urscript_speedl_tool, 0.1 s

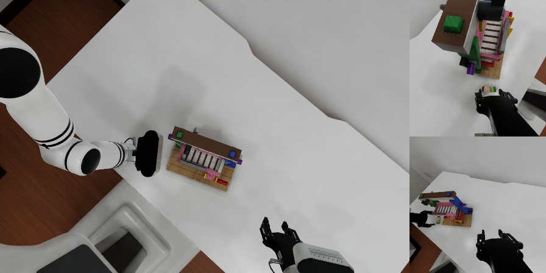R 173 678 -131, -4 87 50, 96 18 -23, 46. L -156 795 47, 21 97 7, -11 9 -99, 61. Camera 843, 0 99 13, 100 0 0

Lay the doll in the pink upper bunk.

speedl(in_tool([0.000, 0.000, 0.000, 0.00, 0.00, 0.00]), a=5) # right
rq_move(64) # right
speedl(in_tool([-0.014, -0.003, 0.058, 0.04, -0.10, 0.07]), a=5) # left
rq_move(0) # left
